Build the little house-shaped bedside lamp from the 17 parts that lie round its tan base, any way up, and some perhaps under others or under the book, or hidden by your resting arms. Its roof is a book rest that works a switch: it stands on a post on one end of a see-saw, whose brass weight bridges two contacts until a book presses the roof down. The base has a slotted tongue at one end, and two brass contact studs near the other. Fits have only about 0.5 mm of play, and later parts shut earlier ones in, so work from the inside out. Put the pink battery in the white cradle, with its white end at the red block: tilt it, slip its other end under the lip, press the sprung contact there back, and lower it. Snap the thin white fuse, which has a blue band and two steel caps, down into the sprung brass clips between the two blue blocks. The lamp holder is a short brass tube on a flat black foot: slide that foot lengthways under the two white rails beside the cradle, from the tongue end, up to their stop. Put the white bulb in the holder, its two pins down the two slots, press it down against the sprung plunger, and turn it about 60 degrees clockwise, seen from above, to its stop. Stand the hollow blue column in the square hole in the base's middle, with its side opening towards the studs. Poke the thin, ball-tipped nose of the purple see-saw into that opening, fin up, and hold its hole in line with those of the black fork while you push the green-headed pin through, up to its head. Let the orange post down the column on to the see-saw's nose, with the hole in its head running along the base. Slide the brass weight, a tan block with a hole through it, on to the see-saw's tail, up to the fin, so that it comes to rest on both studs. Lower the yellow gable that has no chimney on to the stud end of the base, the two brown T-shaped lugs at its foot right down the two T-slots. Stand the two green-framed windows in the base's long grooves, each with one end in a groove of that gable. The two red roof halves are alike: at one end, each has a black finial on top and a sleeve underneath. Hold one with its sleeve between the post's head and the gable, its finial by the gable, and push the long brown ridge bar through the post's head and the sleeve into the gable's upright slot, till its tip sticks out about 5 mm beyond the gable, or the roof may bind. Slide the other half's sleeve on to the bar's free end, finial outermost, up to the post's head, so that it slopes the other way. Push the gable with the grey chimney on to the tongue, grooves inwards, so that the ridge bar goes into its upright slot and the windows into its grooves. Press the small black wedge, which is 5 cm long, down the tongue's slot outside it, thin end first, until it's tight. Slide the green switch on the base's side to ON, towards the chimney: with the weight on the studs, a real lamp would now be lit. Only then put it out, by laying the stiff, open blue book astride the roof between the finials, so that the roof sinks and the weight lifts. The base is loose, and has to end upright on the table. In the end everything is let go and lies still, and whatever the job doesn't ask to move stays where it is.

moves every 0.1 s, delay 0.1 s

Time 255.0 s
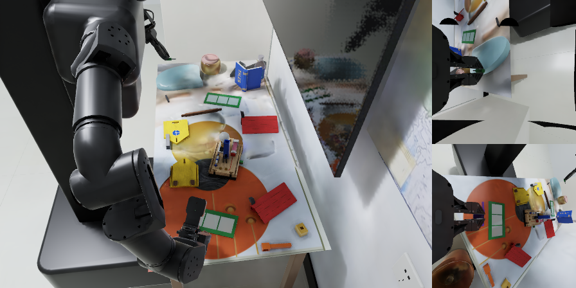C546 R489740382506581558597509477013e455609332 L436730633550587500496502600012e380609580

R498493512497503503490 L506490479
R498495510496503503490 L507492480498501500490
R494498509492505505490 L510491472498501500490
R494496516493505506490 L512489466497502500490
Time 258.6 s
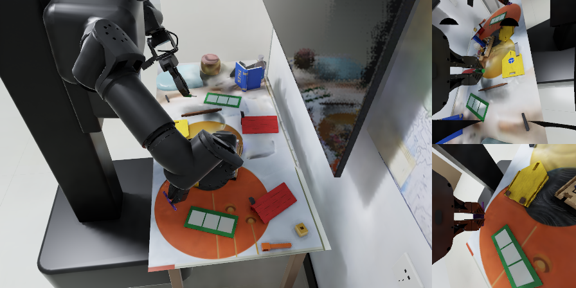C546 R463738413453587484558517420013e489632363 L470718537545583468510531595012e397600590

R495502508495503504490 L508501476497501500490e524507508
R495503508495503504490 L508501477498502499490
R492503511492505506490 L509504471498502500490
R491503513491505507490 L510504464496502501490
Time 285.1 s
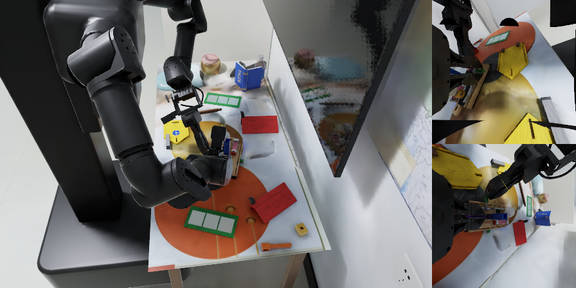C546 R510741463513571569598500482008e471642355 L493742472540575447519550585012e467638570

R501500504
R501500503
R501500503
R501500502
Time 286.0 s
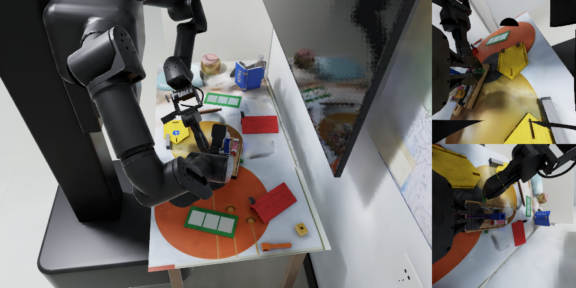C546 R510741465513571569598500482008e472642356 L493742472540575447519550585012e468638570

R501501502 L505502502500500501490
R501501502 L506501501
L508501501
L507501501500500501490
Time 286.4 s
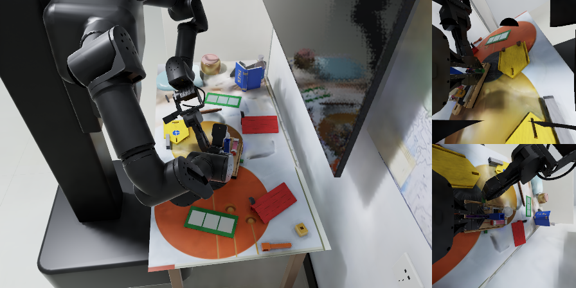C546 R510741466513571569598500482008e472643357 L494743472539575447518550585012e468637570

L506500501
L506499500
L505500499
L505500499
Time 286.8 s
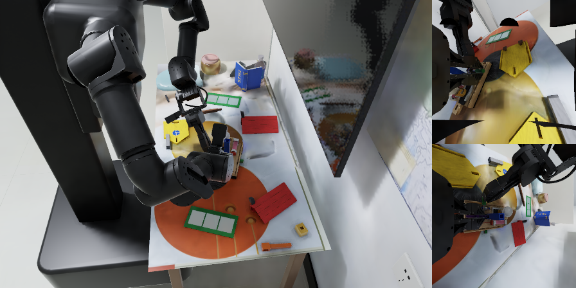C546 R510741466513571569598500482008e472643357 L496743473538576447518550585012e469637570

L504499499
L502499500
hold
hold
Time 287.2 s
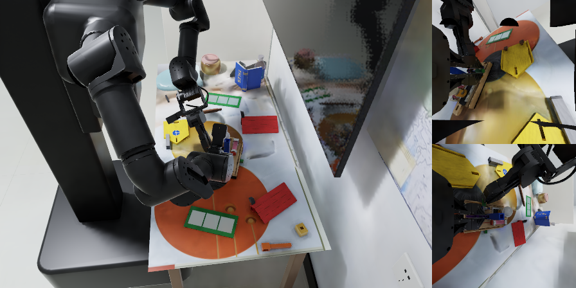C546 R510741466513571569598500482008e472643357 L497743472538576447518550585012e469637570

R501500501499500499493 L501500500
R501500502 L502499500500499499490
R501498502 L503499500
L502500499
L502500499
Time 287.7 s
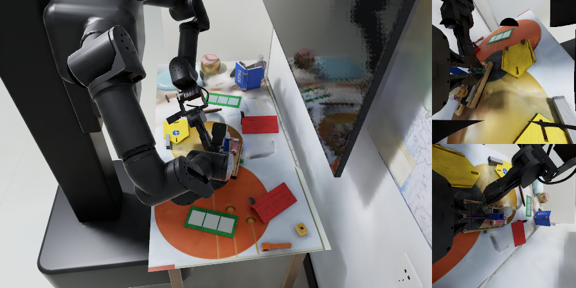C546 R510741466513572569598500482008e472643357 L498743472539575447518550585012e469637570

L502501499
L502501500
L502500499
hold
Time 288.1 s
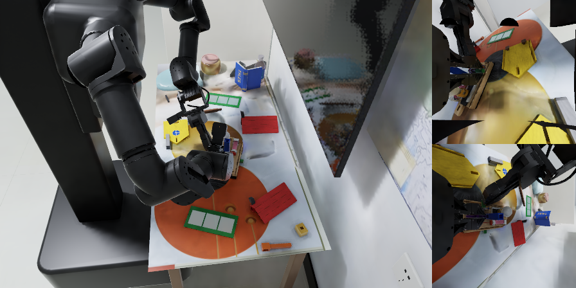C546 R510741467513571569598500482008e472643357 L498743472539575447517550585012e469637569

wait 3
L502500500
L503500500
L504500500
L505500499
L506500500
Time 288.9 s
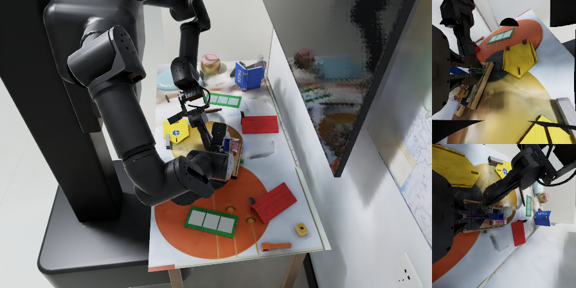C546 R511741466513572569598499482008e472643357 L499743472539575447518550585012e470637569

L506500500
L505500500
L504500501
R498501501 L504500501
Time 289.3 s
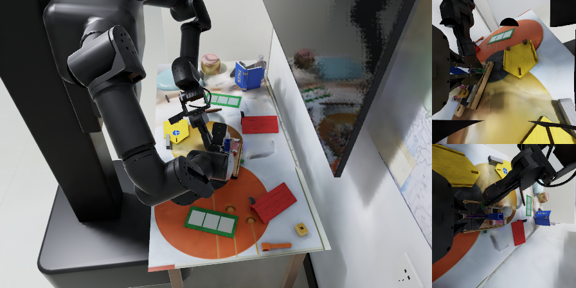C546 R511741466514572568598499481008e472643357 L499743471539576447518550585012e470637569

L504500501
L504499501
L504499501
L503500501
L502500501
L502500501
L502500501
L502500501
L502500501
L502500501
L502500501
hold
hold
hold
hold
R499500499
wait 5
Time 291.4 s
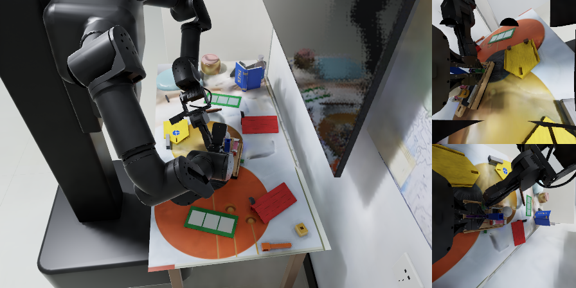C546 R511741466514571569598499481008e472643357 L500743472539575447518550585012e470637569

hold
hold
hold
L498500500
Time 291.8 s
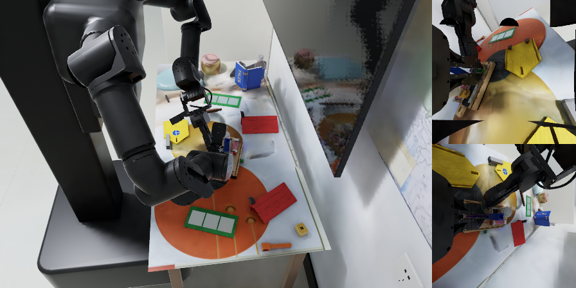C546 R510741466513571569598499482008e472643357 L501743472540575448517550585012e470637569

L498500500
L499500499
L501500499
L502500499
L502500499
L502499499
L503499499
L502499499
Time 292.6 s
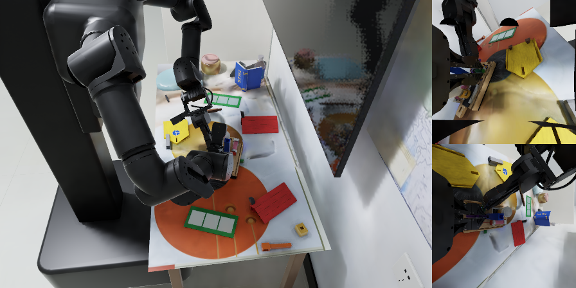C546 R510741466513571569598499482008e472643357 L502743472539575448517550585012e471637568

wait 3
L502500499
L503500499
L503500499
L503500499
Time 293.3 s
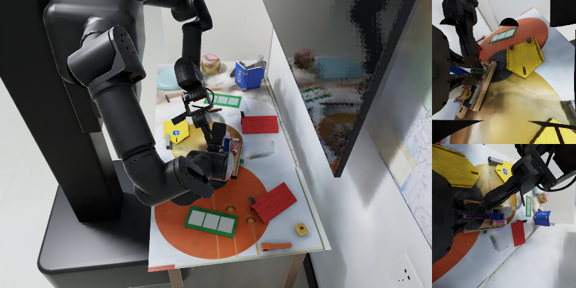C546 R510741466513571569598499482008e472643357 L503743471539575447517550585012e471636568

L503500499
L503500499
L502500499
L503500499
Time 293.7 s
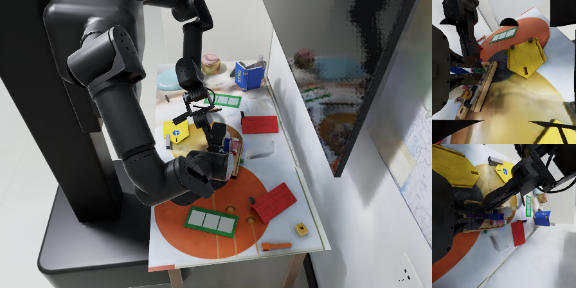C546 R510741466513571569598499482008e472643357 L504743471539575447517550585012e472636568

L503500499
L502500500
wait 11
L503499500
R500499501 L504499499
L503500499
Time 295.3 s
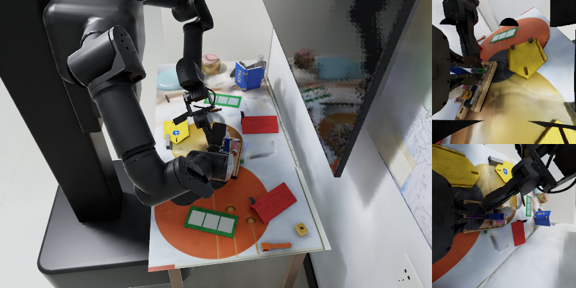C546 R511741466513571569598499482008e472643357 L504743471539576447517550585012e472636568

L503500500
L503500500
L503500500
L503499500
L503499500
L503500500
L503500500
L503499500
L503499500
L503500500
L503500500
L503499500
R500500501501499500514 L503499500500500499514
R500500501501499500510 L503500500500500499511
R500500501500500499508 L502500500500500499508
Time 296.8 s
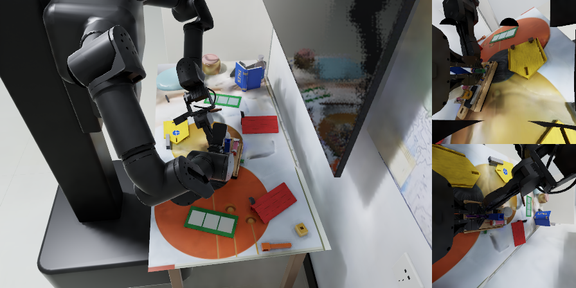C546 R510741466513571569598500482012e472643357 L505743471539575448518550585016e472636568

L498500498
L497499497
L497499497
L497500497
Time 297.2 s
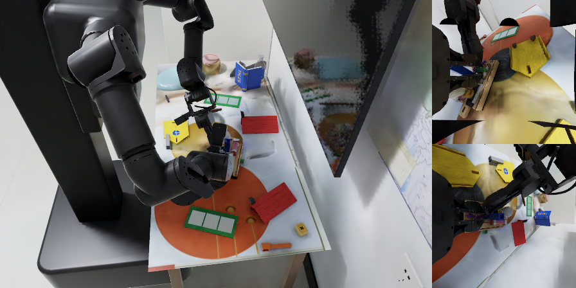C546 R511741466514572568598499482016e472643357 L506743472540575448518549585021e472636568

L497500497
L497499497
R499496498 L495496500
R499493495 L493493502
R499488488 L490487506
R500485482 L487484509
R500480476 L482480514
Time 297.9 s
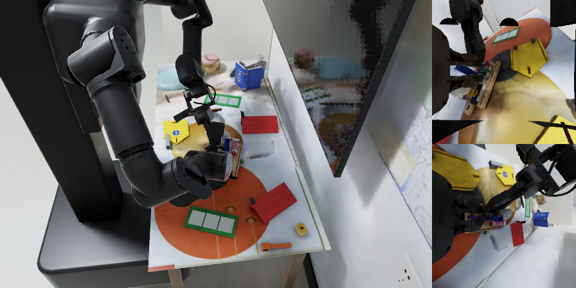C546 R508737463513571569598499483017e471639353 L504738474541575448518550585021e470633572

R501476473 L480476516
R506493469501507497531 L484486509
R509512468503512495531 L490496500
R502521472501510498523 L493501498
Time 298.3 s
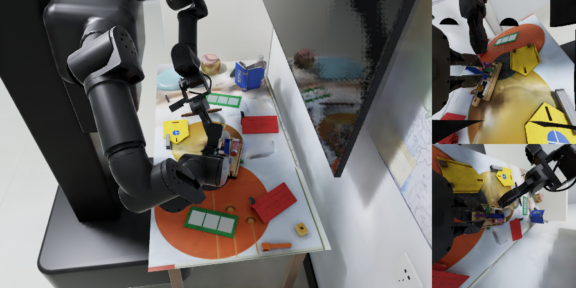C546 R509732455519568571597497477032e467634347 L501732479541575448518550585021e466629578

R504518469501512498509 L493501499
R513512466503516495500 L493501499
R508512471501511497500 L493502499
R508510472501511497500e484504497 L493502499
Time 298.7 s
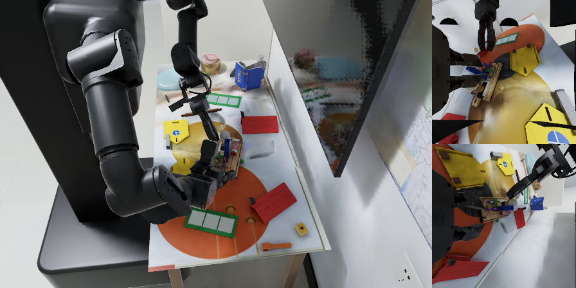C546 R510739443534564568591495459048e461635345 L501731479541575448518550585021e466628578

R515508467503516495500e481507498 L493502499
R509509473502511497500 L493502499
R508509474502511497500 L493502499
R516506467503516495500 L493502499
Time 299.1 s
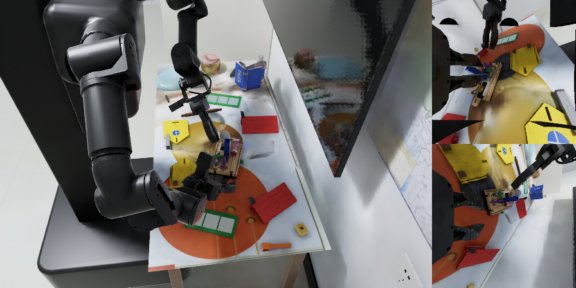C546 R515740434550558564582492444048e455638345 L501731479541575448518550585021e466628578

R509508473501511497500 L495501499
R509507474502511497500 L496501499
R516504468504515494500 L497501499
R509507473501511497500 L498501499
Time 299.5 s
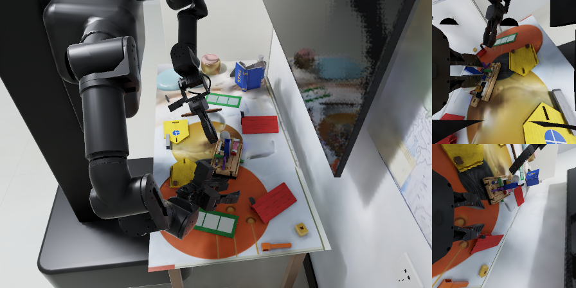C546 R518742425562553558571492431048e452641346 L500732479540575447518550585021e466628578

R510507473501511497500
R517504467504515495500
R510506473502511497500
R510505473501511497500
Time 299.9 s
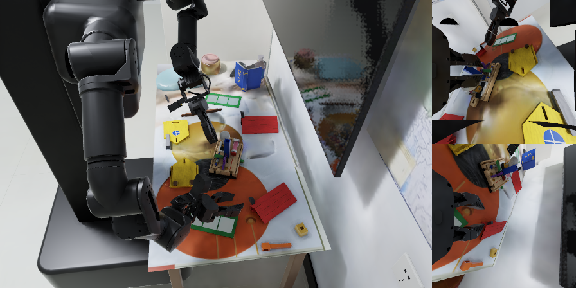C546 R522744415574547549558492419048e448646349 L499732479540575447518550585021e466629578

R516503466503515495500
R511504472502511496500e487513512
R510505472502511496500e486513513
R514503464503515495500
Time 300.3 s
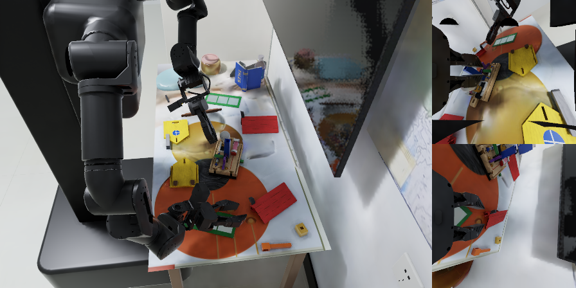C546 R526745405583541538544494411048e444651354 L499732478540575447518550585021e466629578

R510504471502512497500
R510502471502511497500
R513501465502513496500
R512502468501512496500
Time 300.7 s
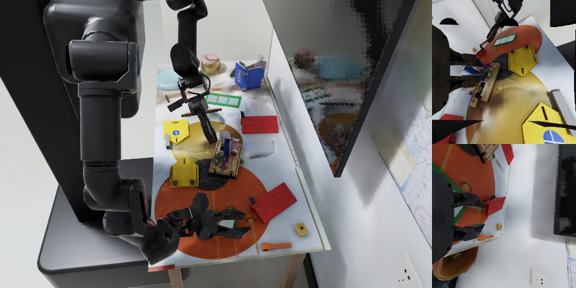C546 R530746392591534523525497403048e441656360 L499732478540575447518550585021e466629578

R509500473501509497500
R507499476501507498500
R506499478500506498500
R506499483500504498500
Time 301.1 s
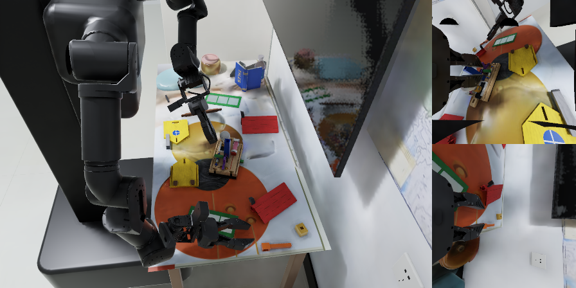C546 R532747385594531515516498401048e440659365 L499732478540575447518550585021e466629578

R505499485500504499500
R505498485500504499500
R504498487500503499500
R504498488
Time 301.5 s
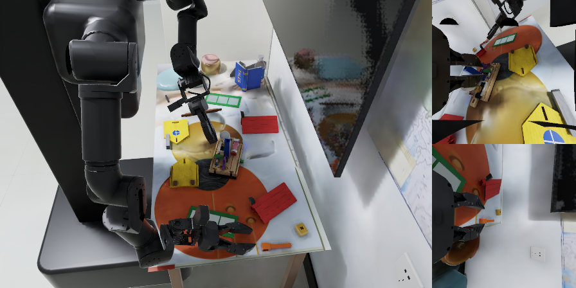C546 R533747381595530511512499401048e439660366 L499732478540575447518550585021e466629578

R504498488500503499500
R504498488500503499500e497502504
R503499491
R502500492
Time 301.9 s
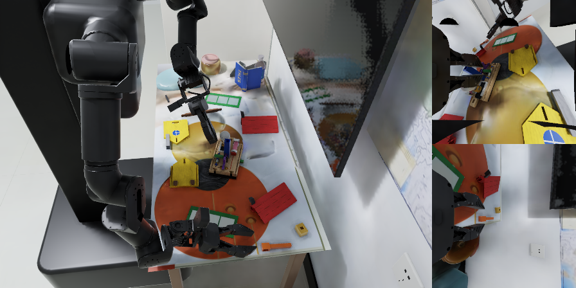C546 R534746378595529510510500401048e439661367 L499732478540575447518550585021e466629578

R502500494
R502499495
R503499495
R502499495
R502499494
R502499494
R502499495
R503499495
R503499494
R503499495
R503499494
R503499494
R509502491
R516506489
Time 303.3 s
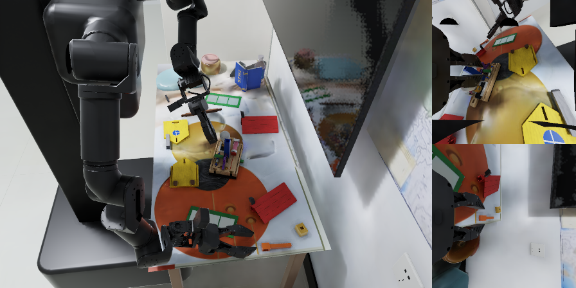C546 R534747378595529510510500401048e439661368 L499732478540575447518550585021e466629578

R521505491
R521503494
R515500495
R513500495
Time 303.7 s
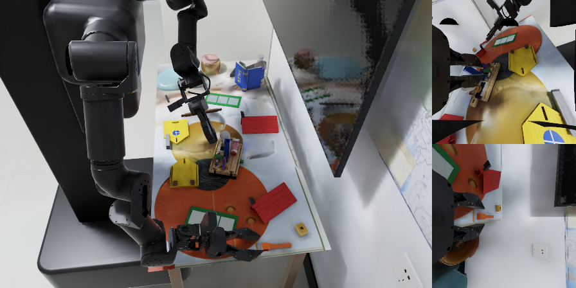C546 R540749377595529510510500401048e442664374 L499732478540575447518550585021e466629578

R512501495
R513500495
R511500494
R509500494
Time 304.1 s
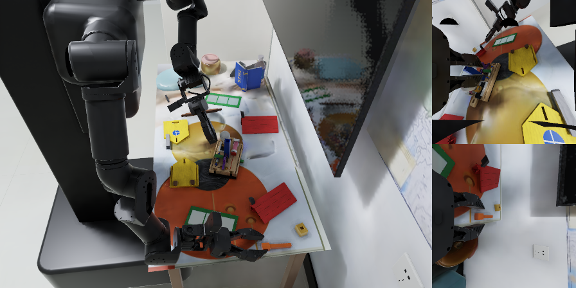C546 R543750377595529510510500401048e445665377 L499732478540575447518550585021e466629578

R508500495
R508499495
R508499495
R508500494e508503512
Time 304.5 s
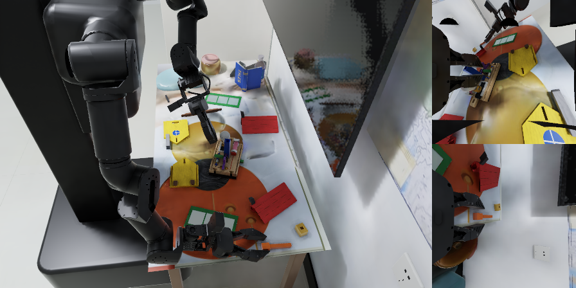C546 R545751377595529510510500401048e446666380 L499732478540575447518550585021e466629578

R507499495e506503510
R505498495
R503498494499501499460e503501504
R502499494499501499460
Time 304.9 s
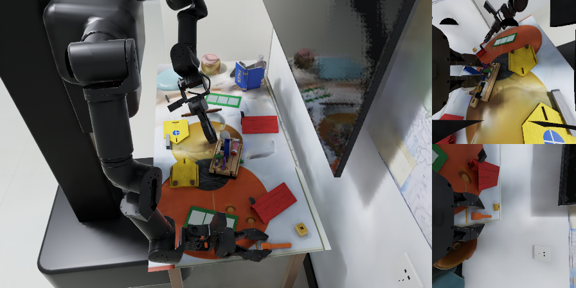C546 R546751377595529510510500401043e447666382 L499732478540575447518550585021e466629578

R503498494499502499462
R504497494499502500480e500499495
R503497495499501500480e500498494
R501499496499500500479e501500499
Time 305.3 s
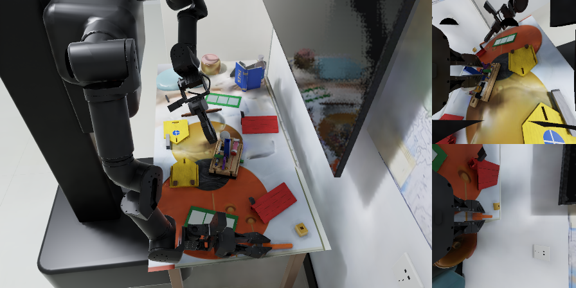C546 R546751377595529508509500400022e448667383 L499732478540575447518550585021e466629578

R501499496
R503498496
R503498495
R503499494
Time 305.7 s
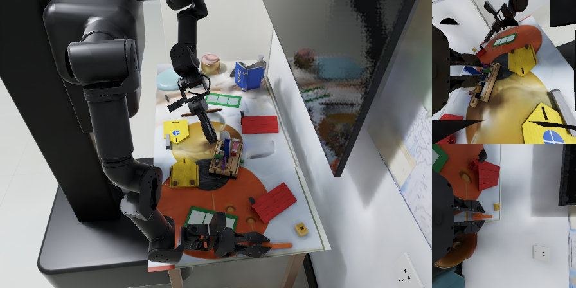C546 R546751377595529509509499400022e447667382 L499732478540575447518550585021e466629578

R502499495
R503498494
R503498494
R503498494
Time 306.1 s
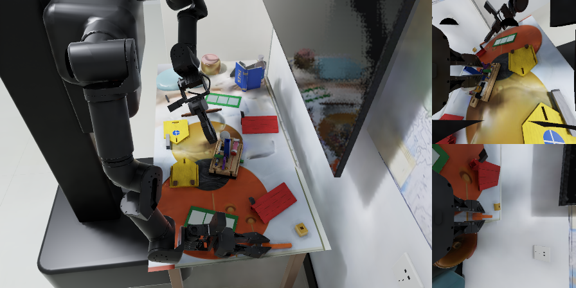C546 R546751377595529509509499400022e447667382 L499732478540575447518550585021e466629578

R503498494
R503498495
R503498495
R503498495
R503498495
R503498495
R502498496
R502498496
R501499496
